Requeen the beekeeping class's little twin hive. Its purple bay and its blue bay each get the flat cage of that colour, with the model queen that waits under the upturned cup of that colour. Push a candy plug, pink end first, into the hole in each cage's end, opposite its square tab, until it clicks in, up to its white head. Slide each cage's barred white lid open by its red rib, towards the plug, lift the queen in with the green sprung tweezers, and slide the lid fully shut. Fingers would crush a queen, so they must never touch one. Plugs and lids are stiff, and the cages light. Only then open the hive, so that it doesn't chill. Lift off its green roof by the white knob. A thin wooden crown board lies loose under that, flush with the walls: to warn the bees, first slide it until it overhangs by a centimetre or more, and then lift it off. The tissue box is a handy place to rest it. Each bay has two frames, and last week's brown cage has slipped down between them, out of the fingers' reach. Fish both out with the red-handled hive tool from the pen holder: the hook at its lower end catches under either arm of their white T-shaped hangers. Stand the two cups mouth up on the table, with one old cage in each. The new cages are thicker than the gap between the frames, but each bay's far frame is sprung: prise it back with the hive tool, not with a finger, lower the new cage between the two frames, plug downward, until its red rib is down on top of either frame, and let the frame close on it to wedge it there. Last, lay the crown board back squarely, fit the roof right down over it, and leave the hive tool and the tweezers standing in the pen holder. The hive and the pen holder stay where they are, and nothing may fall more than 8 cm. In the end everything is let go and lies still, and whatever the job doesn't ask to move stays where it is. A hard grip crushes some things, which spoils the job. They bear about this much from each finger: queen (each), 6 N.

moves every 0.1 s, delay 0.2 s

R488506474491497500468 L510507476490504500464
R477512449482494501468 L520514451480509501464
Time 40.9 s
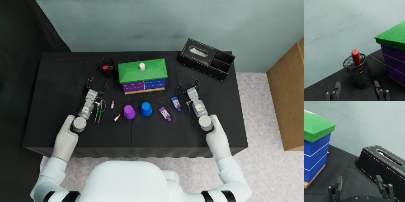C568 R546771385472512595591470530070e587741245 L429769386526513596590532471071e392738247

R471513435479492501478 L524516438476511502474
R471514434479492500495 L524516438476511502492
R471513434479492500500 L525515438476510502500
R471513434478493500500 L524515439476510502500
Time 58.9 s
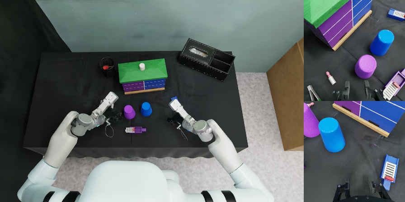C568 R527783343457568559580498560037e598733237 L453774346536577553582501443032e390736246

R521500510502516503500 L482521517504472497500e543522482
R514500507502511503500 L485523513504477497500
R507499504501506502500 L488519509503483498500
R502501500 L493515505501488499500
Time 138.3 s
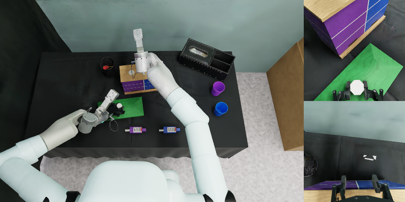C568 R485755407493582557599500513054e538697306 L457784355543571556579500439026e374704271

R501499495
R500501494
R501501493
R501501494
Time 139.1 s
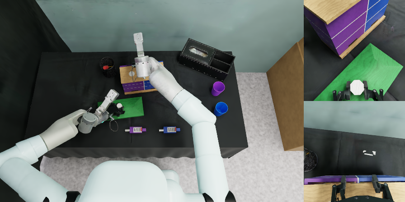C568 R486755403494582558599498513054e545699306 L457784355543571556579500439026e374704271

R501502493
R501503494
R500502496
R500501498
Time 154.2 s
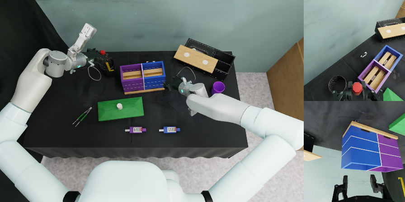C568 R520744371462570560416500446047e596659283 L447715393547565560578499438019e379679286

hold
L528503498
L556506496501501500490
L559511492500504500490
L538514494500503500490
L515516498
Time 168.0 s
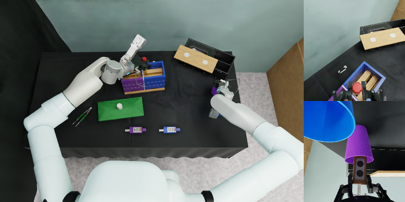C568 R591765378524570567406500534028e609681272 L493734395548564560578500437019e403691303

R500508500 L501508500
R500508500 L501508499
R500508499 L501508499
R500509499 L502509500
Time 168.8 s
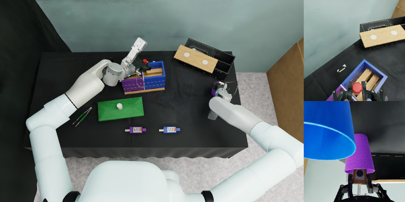C568 R591771378524570567406500534028e608683274 L494739395548564560578500437019e404693303

R499508500 L507501501
R500508500 L507501500
R499505499 L505501500
R500502499 L502501500
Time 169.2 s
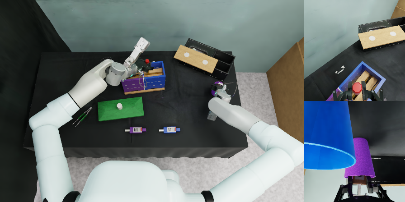C568 R591774378524570567406499534028e608684275 L497739396548564560578500437019e406693304

R500500500500500500514
R500500500500500500506
hold
hold
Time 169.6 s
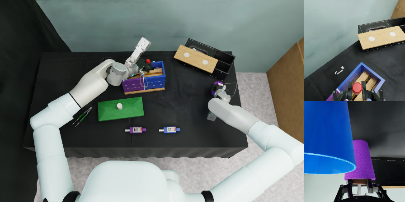C568 R591774378524570567406500534035e607684275 L497739396548564560578500437019e407693304

hold
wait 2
L501496499
L501491500
L500485500
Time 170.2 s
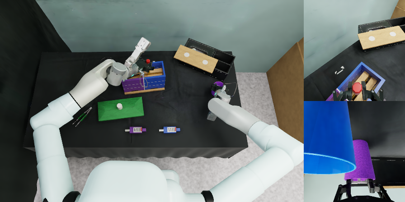C568 R591774378524570567406500534033e607684275 L497739396548564560578500437019e407692304

L500482501
L500478501
L499475501
L500473501
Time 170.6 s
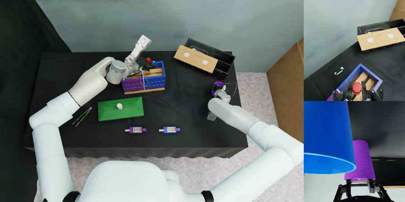C568 R591774378524570567406500534033e607684275 L497734395548565559578500437019e407690305

L499473501
L499473501
L499473502
L499473502
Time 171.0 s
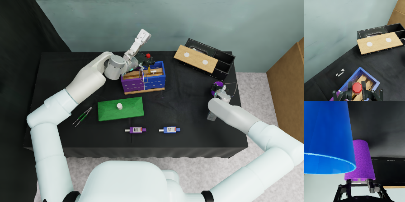C568 R591774378524570567406500534033e607684275 L497724395548565559578500437019e407687305

L499473502
L500473501
L500473501
L500482501
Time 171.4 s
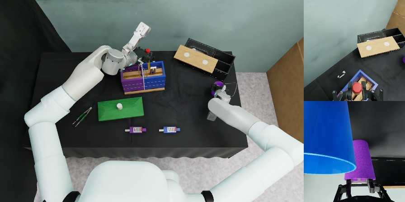C568 R591774378524570567406500534033e607684275 L497715395548565559578500437019e407683306

L500492501
hold
hold
hold
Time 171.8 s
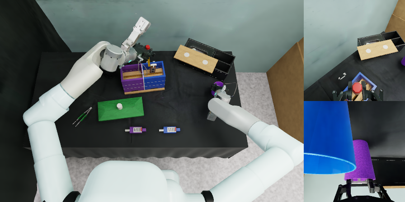C568 R591774378524570567406500534033e608683274 L497710396548564560578500437019e408681306

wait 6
R498486496
R496471491
R482465492499494501500
R468466494499489501500
R452471497499483501500
R443476498498479501500
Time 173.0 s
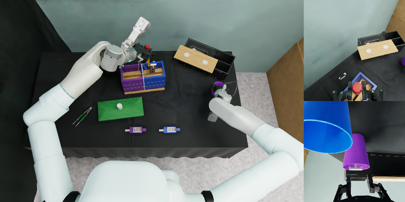C568 R585764374519572567404500527033e610680271 L497710396548564560578500437019e408681306

R439478498498477501514
R437478499499477500514
R437479498501477500510e495499509
R437479498501477501500e494500510
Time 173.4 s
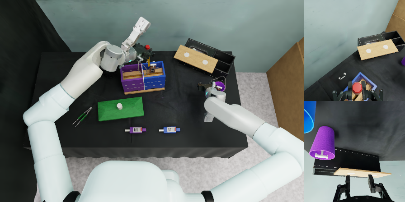C568 R561756373498574567400500496045e609677271 L497710396548564560578500437019e408681306

R438482496501478502500
R437481497503478501500
R445483497503480501500
R453485498503483501500
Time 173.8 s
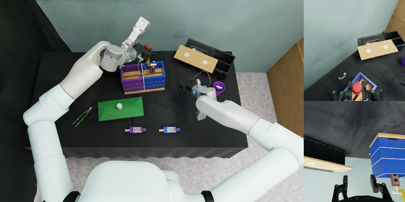C568 R536749371475573564406499465047e606676276 L497710396548564560578500437019e408681306

R468488499502488500500
R476491500502492500500
R488494501501496500500
R496497501
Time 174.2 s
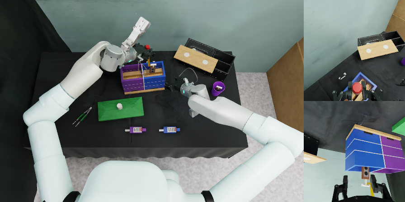C568 R522745370463571560415500448047e603674280 L497710396548564560578500437019e408681306

R500498501
R500498501
hold
hold
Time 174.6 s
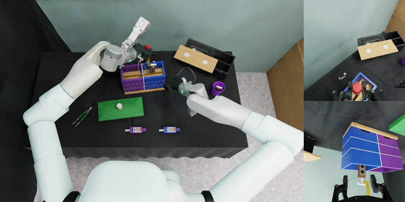C568 R521744370462571560415500447047e602674281 L497710396548564560578500437019e408681306

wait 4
R481500518500510500500
R462500535500521500500
R445502539500522500500
R447506539500522500500
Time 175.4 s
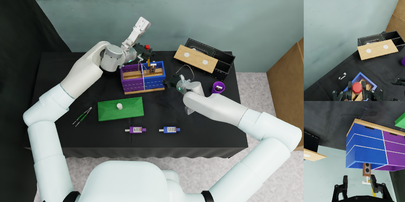C568 R515743378473570566408500461047e594674288 L497710396548564560578500437019e408681306

R464512530500513501500
R480518521500504501500
R497518516
R498515511
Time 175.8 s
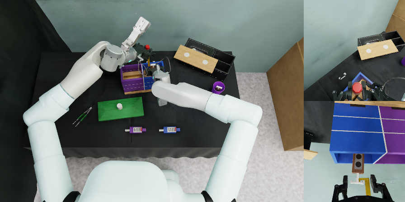C568 R501746391486570570402500480047e575678302 L497710396548564560578500437019e408681306

R499509505
R500505501
R500503499
R500502499
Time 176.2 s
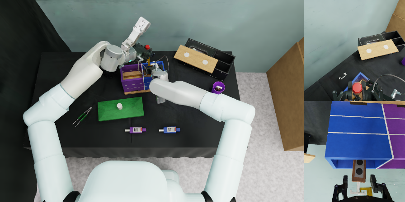C568 R500750394486570570402500481047e572680303 L497710396548564560578500437019e408681306

R500502499
R500502499
R500502499
hold
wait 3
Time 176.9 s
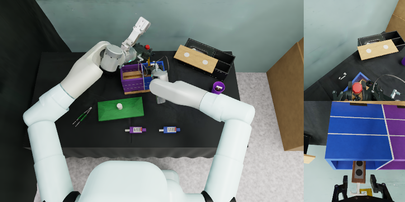C568 R500750394486570570402500481047e571680303 L497710396548564560578500437019e408681306

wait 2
R500500500500500500460
R500500500500500500460
R500500500500500500464
R500500501500500500472
R500500501500500500472
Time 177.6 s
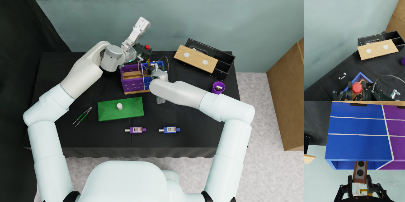C568 R500750394486570570402500481028e572680303 L497710396548564560578500437019e408681306

R501500500500500500472
hold
R501497496
R502493491
R502484489
R501476490
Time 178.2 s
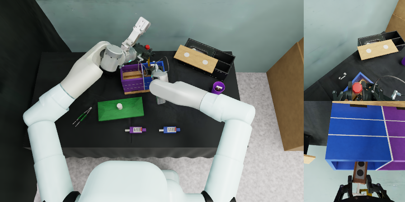C568 R501750392487570570402500481028e573679303 L497710396548564560578500437019e408681306

R510470488
R521469485
R542476480
R556482476
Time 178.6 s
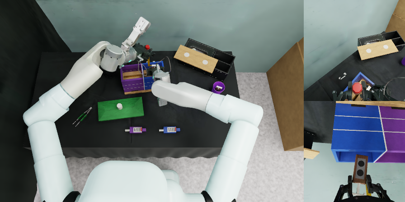C568 R505741387486570570402500481028e581675298 L497710396548564560578500437019e408681306

R565492473
R565497472
R564503471
R564506472e542515444
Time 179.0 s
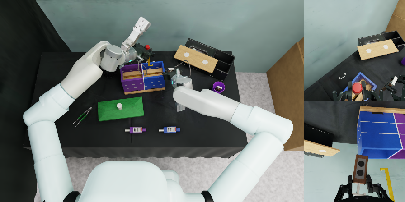C568 R528737376486570570402500480028e599674283 L497710396548564560578500437019e408681306

R564510471e536518442
R564514471
R563517471
R563521471
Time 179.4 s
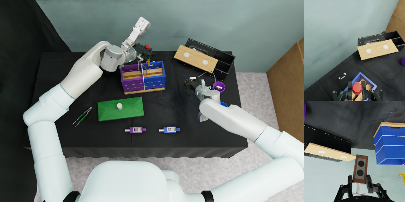C568 R552740365486570570402500479028e613678261 L497710396548564560578500437019e408681306

R561525472
R560529472499503500490
R553528475498503500490
R545526479
